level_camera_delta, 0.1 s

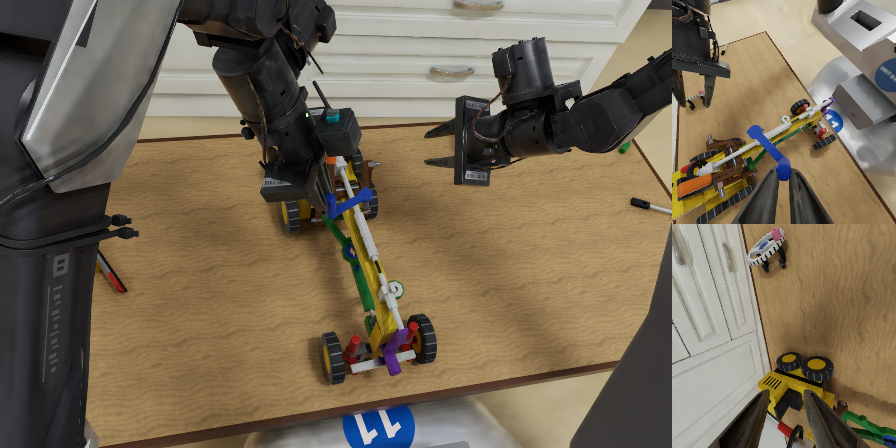R 198 533 514, -46 74 49, 5 57 -82, 32. L 39 468 366, 42 90 -4, -22 6 -97, 11. Camera 992, 10 81 57, 99 -12 0

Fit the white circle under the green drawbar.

R521523520507493496501 L484509491498511507489
